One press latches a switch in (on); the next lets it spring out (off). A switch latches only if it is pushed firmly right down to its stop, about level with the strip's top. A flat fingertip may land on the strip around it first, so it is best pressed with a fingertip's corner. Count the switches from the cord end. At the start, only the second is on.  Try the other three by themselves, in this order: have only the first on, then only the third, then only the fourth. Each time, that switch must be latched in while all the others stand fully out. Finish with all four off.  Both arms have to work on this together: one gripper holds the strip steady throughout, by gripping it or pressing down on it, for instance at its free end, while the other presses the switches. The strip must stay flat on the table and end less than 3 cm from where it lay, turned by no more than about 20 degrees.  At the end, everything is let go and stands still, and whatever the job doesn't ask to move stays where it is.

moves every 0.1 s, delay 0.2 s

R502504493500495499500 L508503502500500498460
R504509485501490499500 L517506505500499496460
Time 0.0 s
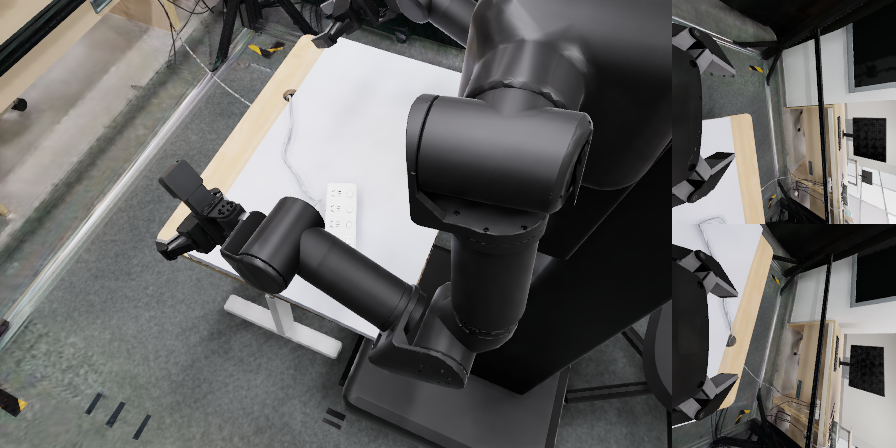C559 R483690496419557514515497599107e593657436 L425693370430557543554501584107e537660308

R507516477501485498500 L527509508501499495460
R509520471501482497500e526488523 L532510510501499494460e512497489
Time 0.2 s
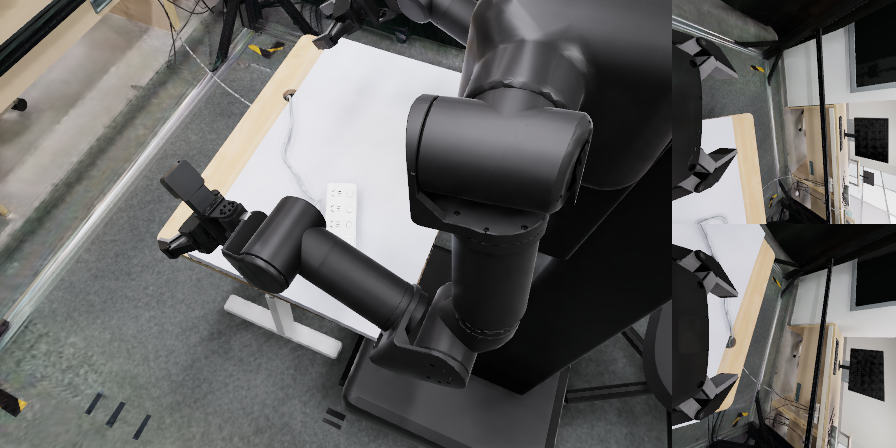C559 R484691494418557509508496600107e595657437 L428694370432559543553500585080e539660308

R507513483501489498500e519490521 L521507506501499495460e501497484
R509515483501488497500 L520506505500500496460
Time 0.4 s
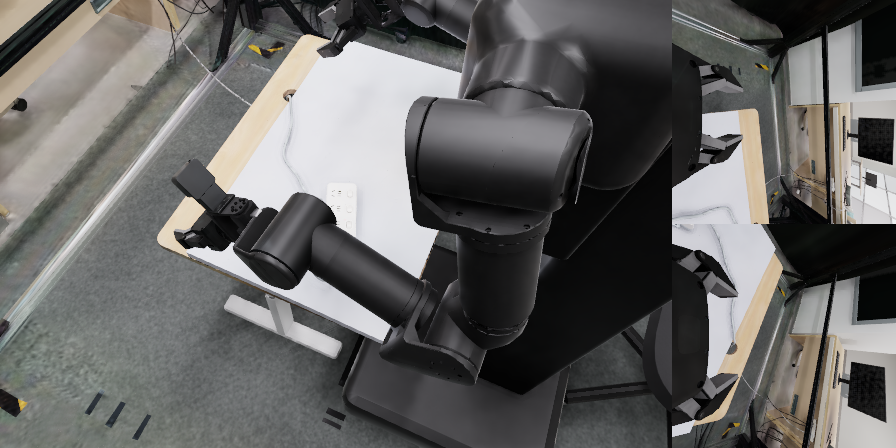C559 R484693489418557501498496600107e598656439 L433696372433561543552497585061e541659308

R508516474501483498500 L528509507500499494461
R507514482500489498500 L522507507501500495474
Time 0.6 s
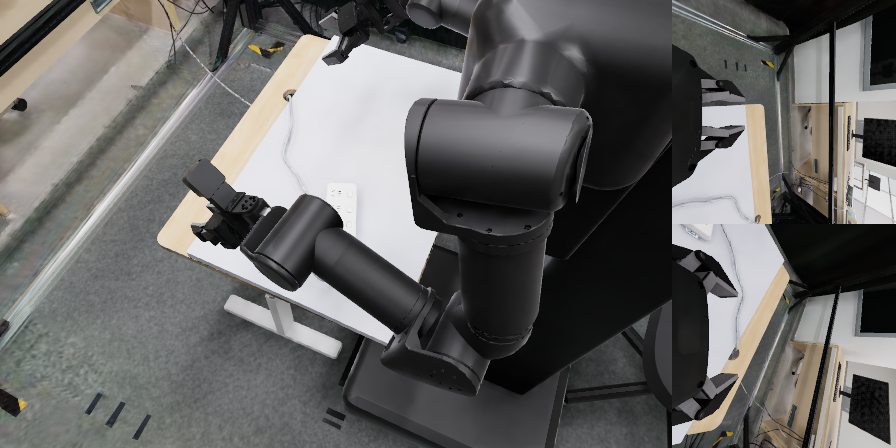C559 R486695486419558495490495599107e602653443 L437697373435563542552495586032e542659305

R507514482500489497500 L521506506501500496491e504497489
R507515474501483498500 L528509508501499495500e506496487
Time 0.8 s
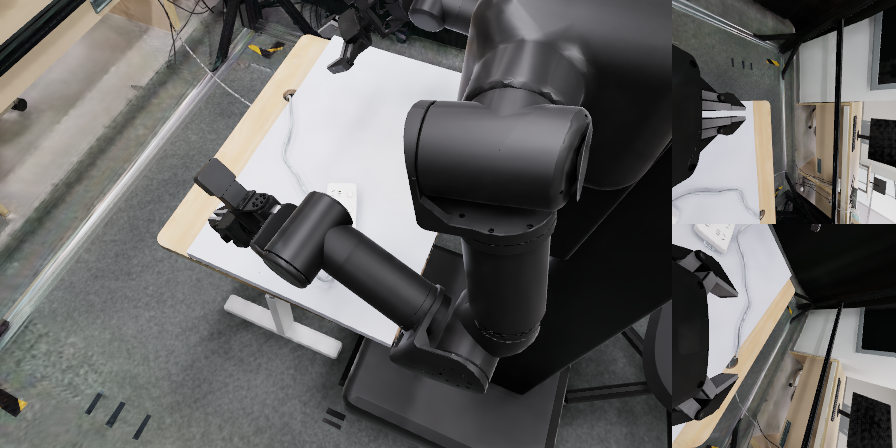C559 R487698481421559486479495598107e604652446 L443699374438566542551493586005e545658305

R506513483501489498500 L520508505500500496500
R507514483501489497500 L521507506500500496500
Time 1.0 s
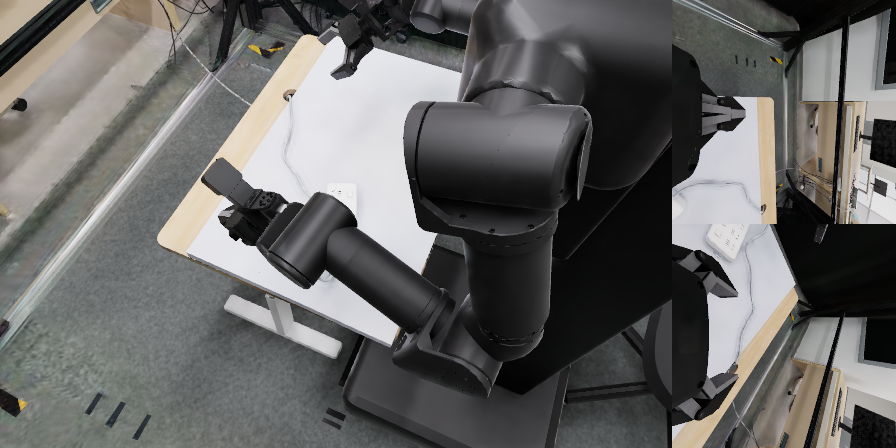C559 R488700477423560479470495595107e605651447 L447701376439567542550491586000e546658304

R508516475501483498500 L527508508500499494500
R505512484501489499500 L522507507501499495500e502497491
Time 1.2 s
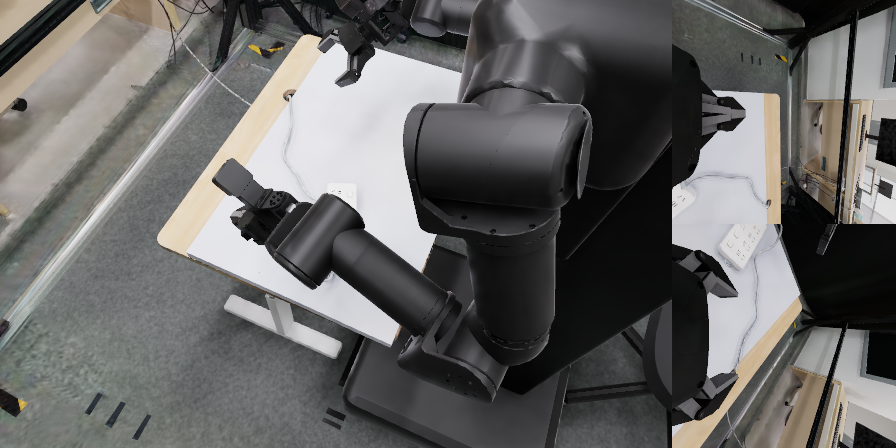C559 R489703473426561473462495592107e605650450 L451702377441569542549490586000e548657303

R505512484501489498500 L521506507501499496500e500497487
R507514476501483498500 L527511505500499495500
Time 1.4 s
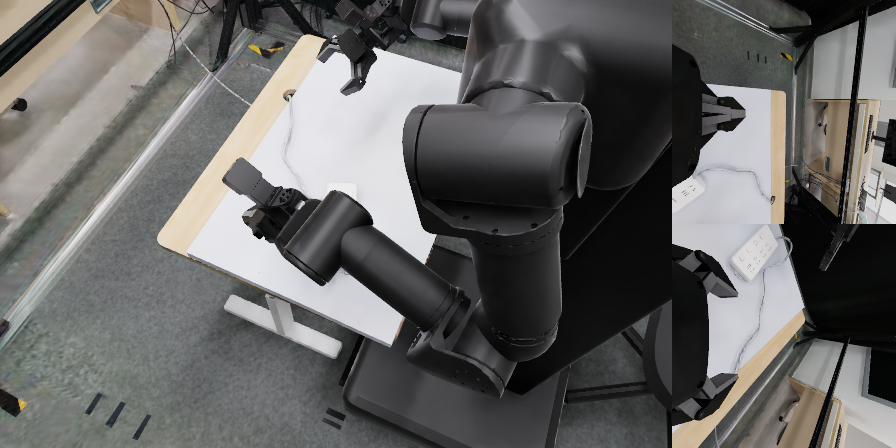C559 R491706468430562465452495588107e605649452 L457704378444571542548487587000e550657303

R505511484501488498500 L522508506501500495500
R505511484501489498500 L522507506501500495500e503498494
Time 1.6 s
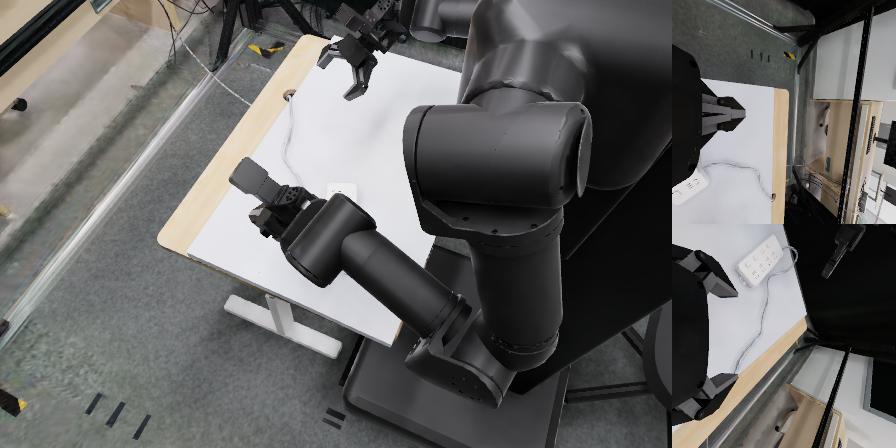C559 R492708464434563459444495582107e604649453 L461705379445573541547486587000e550656301

R507514476501483499500 L527508508500499494500e504497492
R505512483501488499500 L521508505500500496500
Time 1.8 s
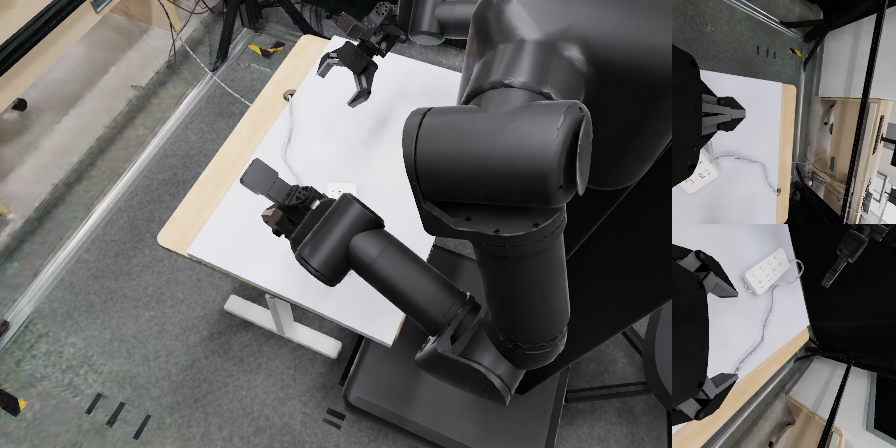C559 R493711461439564454437495577107e603648455 L466707381448575542546483587000e552656301

R504512485501489498500 L521508506501499496500
R507514477502483498500 L529511507500499494500
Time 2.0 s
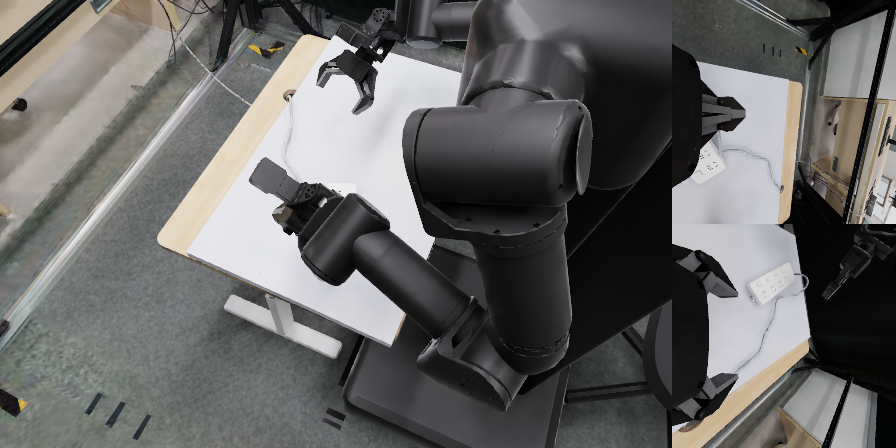C559 R495713456445565448428495570107e601648457 L471709382451576542545481587000e553655300

R504510484501489499500 L523509506500500495500e498498491
R504510484501489499500 L522509506500499495500e494498488
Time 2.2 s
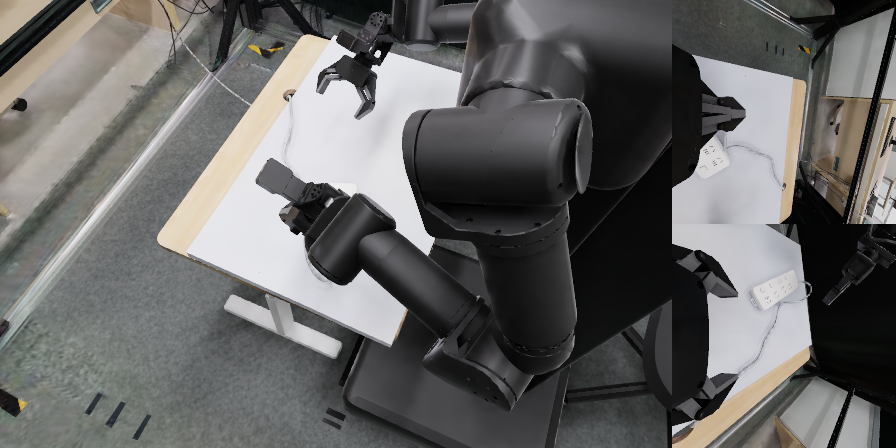C559 R496716452451566443422495562107e600648458 L475710383453578542544480588000e554655299

R507514476501483498500 L526511506500499494500
R505511483501489498500 L522507507501500495500
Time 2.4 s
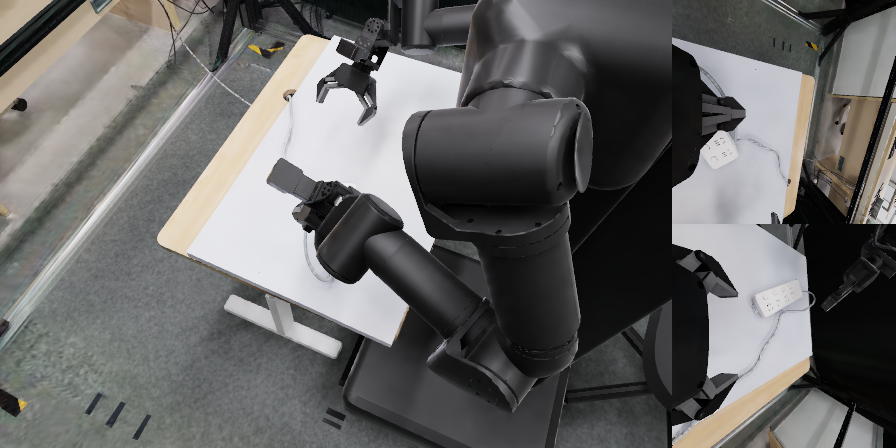C559 R497718449456567440417495556107e597648459 L480712384455579541542478588000e555654298

R503510484501489499500 L521508505500499496500
R506514477501484498500 L527510507500499494500e501498494
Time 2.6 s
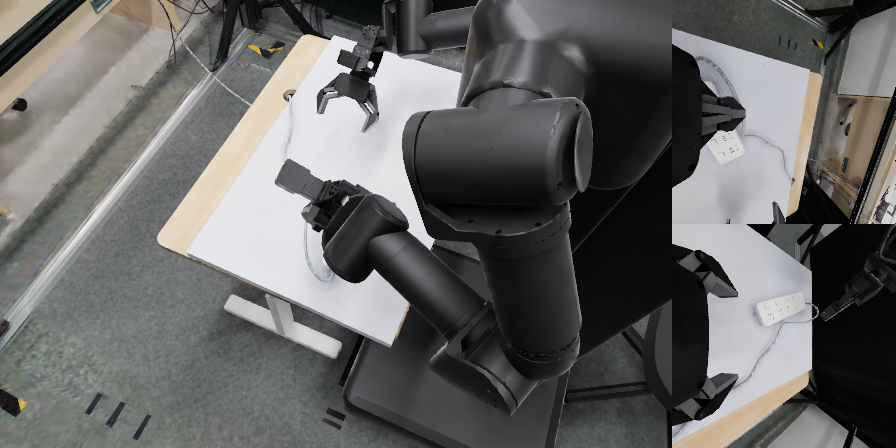C559 R499721444464568436411497546107e594649459 L485714386458581542541476588000e556654298

R503510483500489499500 L523509506500500495500e494498490
R502508486501490499500 L517507504500500497500
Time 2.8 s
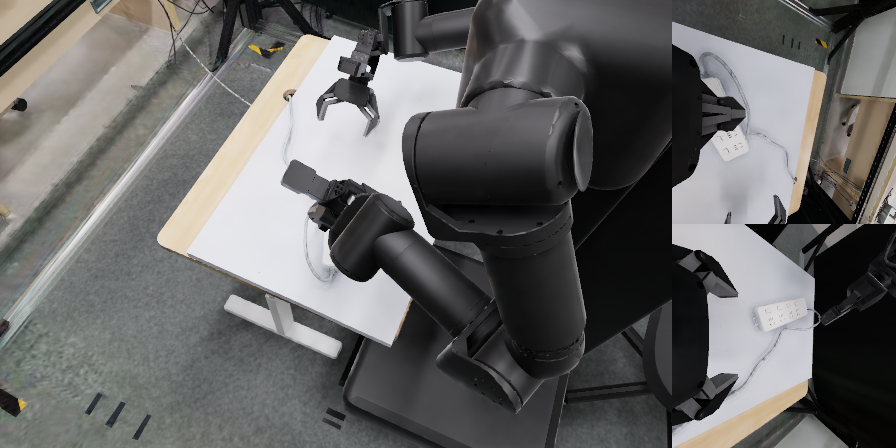C559 R501724439473569433406498534107e591649459 L491716388462583541538473588000e557653297

R505510485501488499500 L519506506501499496500
R503509483500489499500 L521508505501499495500
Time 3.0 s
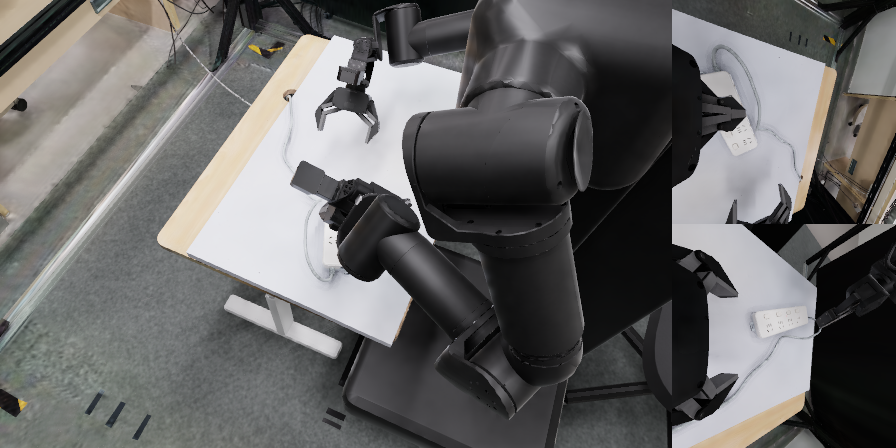C559 R501725437477569432405498530107e588650459 L493717388463583541538473588000e556653296

R503507489501493499500 L515506503500499497500e494500494
R501505491501494500500 L512504503500500498500e489500492
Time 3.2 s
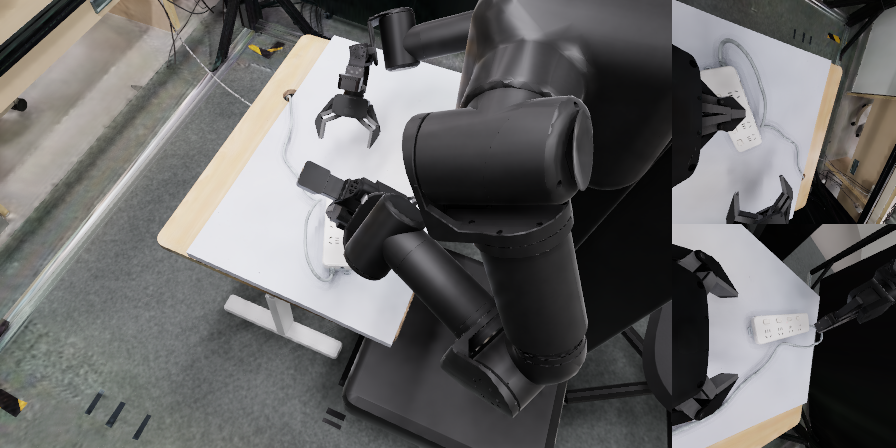C559 R502727433485570430402499520107e585650459 L498718389466584542536471589000e557653296

R502505492500494499500 L509504503500501498500
R502504492500495499500 L508504503
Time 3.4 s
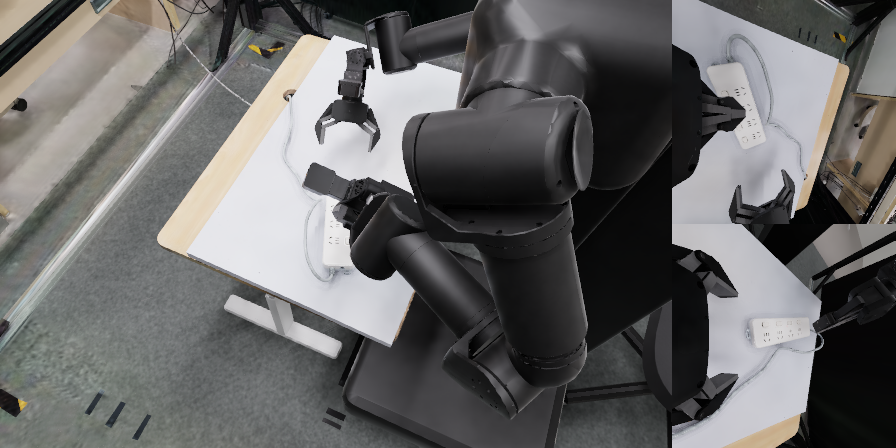C559 R503728432487570430402499517107e583650459 L500719390467585542535470589000e557653295

R501504494500496500500 L507503502500499499500
R501504494500496500500 L508503502500499498500e493500495
